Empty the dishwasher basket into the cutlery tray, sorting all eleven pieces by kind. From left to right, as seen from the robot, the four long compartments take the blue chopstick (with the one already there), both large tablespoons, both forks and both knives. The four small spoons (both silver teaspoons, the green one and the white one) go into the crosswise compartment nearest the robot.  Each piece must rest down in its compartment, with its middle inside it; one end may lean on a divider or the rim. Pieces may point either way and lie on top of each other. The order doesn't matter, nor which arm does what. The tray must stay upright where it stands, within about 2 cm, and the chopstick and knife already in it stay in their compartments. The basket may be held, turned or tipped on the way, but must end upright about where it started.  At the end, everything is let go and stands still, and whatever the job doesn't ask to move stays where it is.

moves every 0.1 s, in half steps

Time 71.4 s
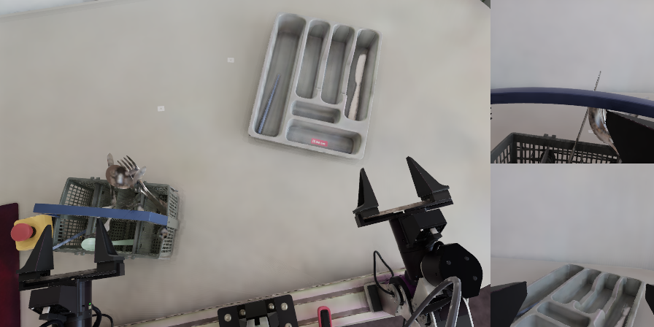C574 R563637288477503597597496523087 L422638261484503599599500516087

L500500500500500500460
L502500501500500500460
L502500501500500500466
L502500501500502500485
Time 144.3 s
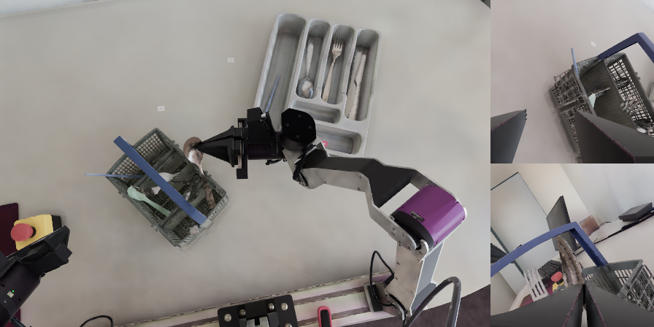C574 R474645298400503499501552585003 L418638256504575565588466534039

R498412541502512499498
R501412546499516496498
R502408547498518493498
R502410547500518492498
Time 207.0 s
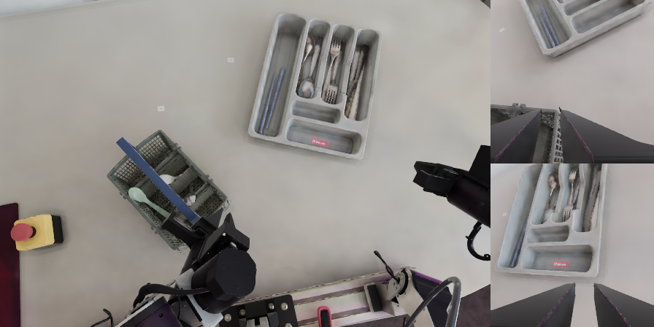C574 R577636287478576561593535491015 L487641265516569570575538446017

L448510444500518519500
L448520451502518520500
L454522459503516518500
L469518472502512513500
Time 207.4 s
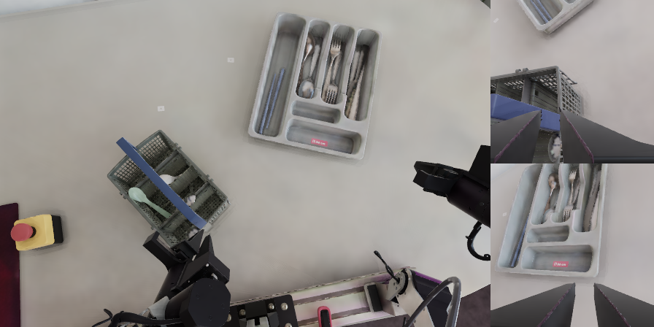C574 R577636287478576561593535491015 L479645256515571569563547438017

L476520482500508513500
L480524490500508513500
L480526492500508513500
L483522495500506508500
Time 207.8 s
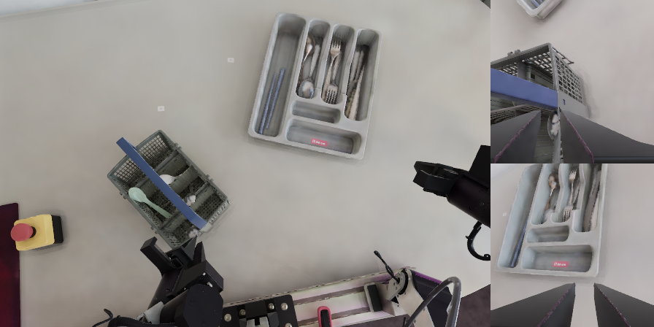C574 R577636287478576561593535491015 L475649254512572568554552434017

L488514498500504506500
L489512501
L491512501501502504500
L491512503498502506500
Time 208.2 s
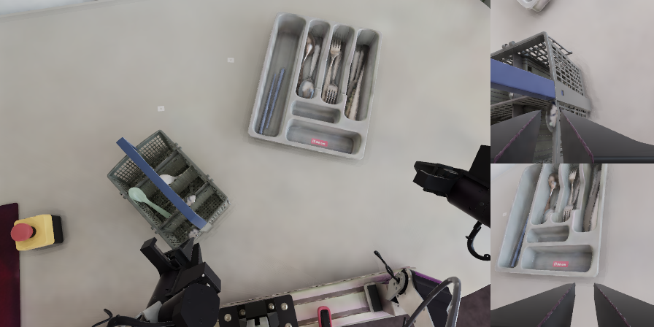C574 R577636287478576561593535491015 L473652254511573568550555433017

L491512503498502506500
L493510504
L496506501
L499502502
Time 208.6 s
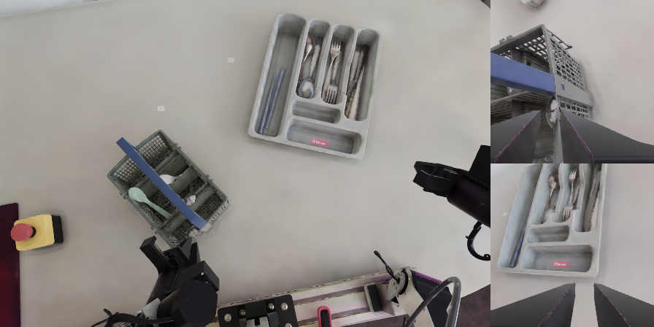C574 R577636287478576561593535491015 L472653254510573567549555432017

hold
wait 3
L500510506499500502505
L503518511501500502505
L501522511
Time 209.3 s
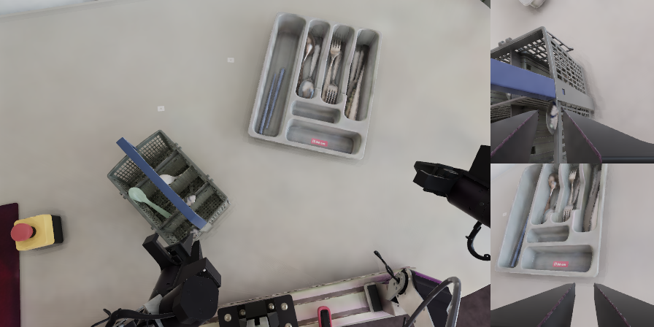C574 R577636287478576561593535491015 L473655256510573568549556433021

L500520508
L495508509
L493500510
L490494512
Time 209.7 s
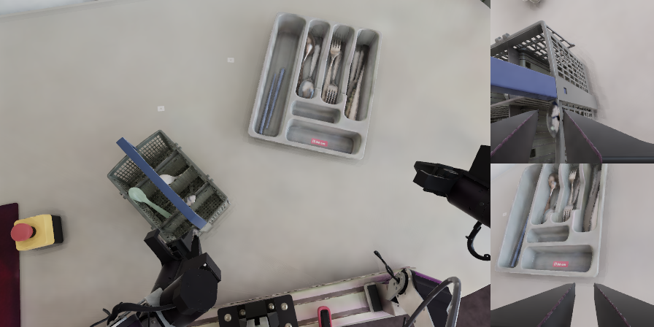C574 R577636287478576561593535491015 L472657257509573567548556432021

L492492512
L495494511
L496494511
L496496511
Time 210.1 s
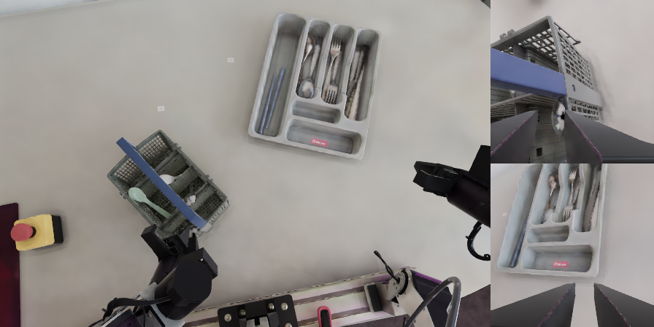C574 R577636287478576561593535491015 L471657259509574567548556432021

L498498512
L499502510
L500506508
L500504506
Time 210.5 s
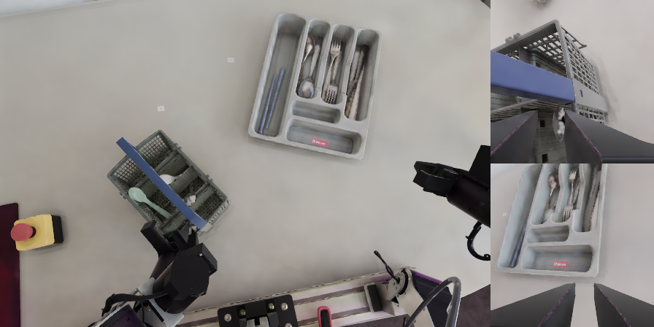C574 R577636287478576561593535491015 L471656261509573568548556433021

hold
hold
hold
hold
L500500500501500498478
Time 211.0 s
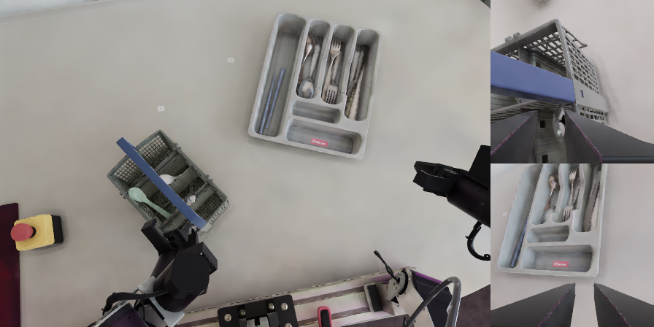C574 R577636287478576561593535491015 L471657261509573568548556433015

L500500500500500500478
L498498499500500500490
hold
hold
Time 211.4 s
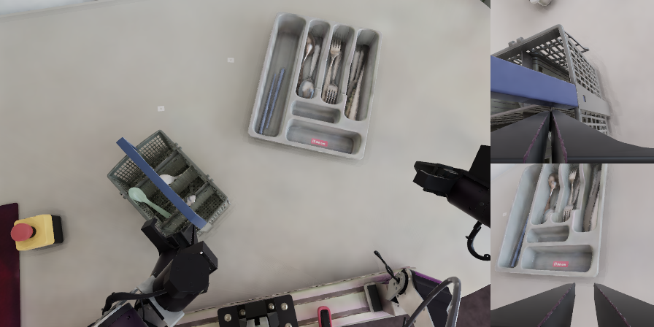C574 R577636287478576561593535491015 L471656262510572568549556433003

hold
L498490493505500504497
L497476491510502507497
L499466491518504510497
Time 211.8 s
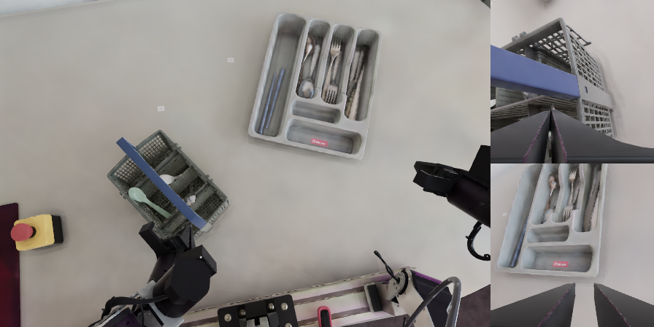C574 R577636287478576561593535491015 L469654260506571571546561435003

L502464492522504509497
L501458490523502507497
L500450487521502506497
L493428483513498498497
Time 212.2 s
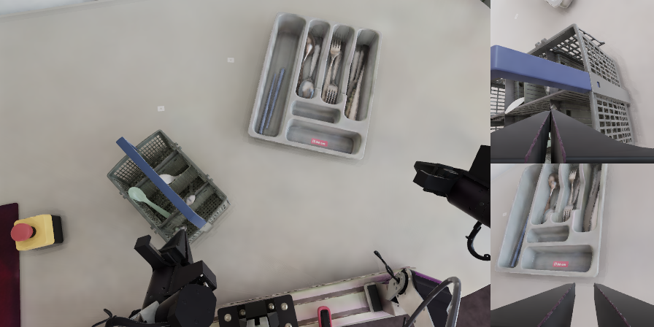C574 R577636287478576561593535491015 L468647258501562578541571443003

L487410479505494489497
L480388483503488478497
L471384485501484475497
L469404491502486480498
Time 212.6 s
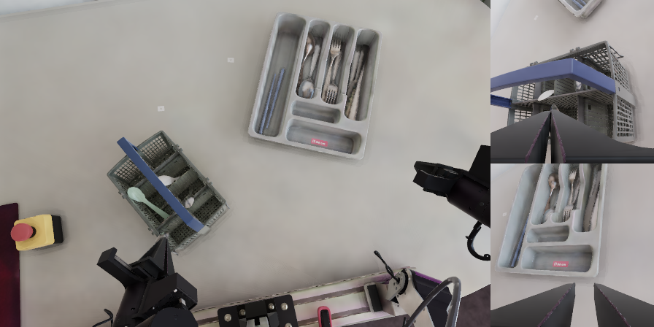C574 R577636287478576561593535491015 L463630254502563578552566446002

L472424496501490484498
L485456500502494488498
L495478503502496492498
L499492502
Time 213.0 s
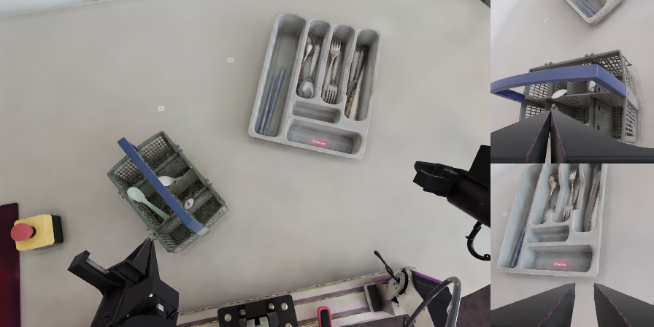C574 R577636287478576561593535491015 L460624254502563578557563447002

L499494502
L501494502
L502494501
L502496501
